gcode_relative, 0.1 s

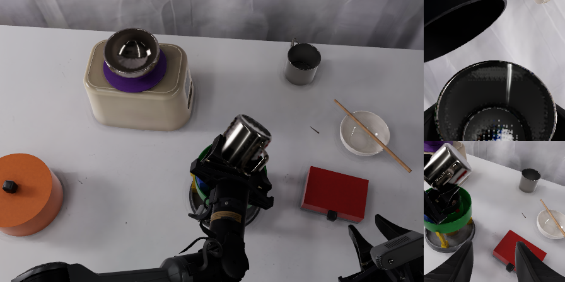R 187 -212 335, 79 33 -52, 42 -91 7, 36. L 340 -17 238, 97 -8 -23, 19 84 51, 82. Camera 5 6 981, 43 3 -90, 7 -100 0

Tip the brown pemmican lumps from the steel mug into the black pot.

T1 G91 G1 X0.0 Y0.0 Z0.0 A0.0 B0.0 C0.0 S37.2
T2 G91 G1 X-0.8 Y1.2 Z-0.5 A-3.9 B0.5 C0.8 S71.0
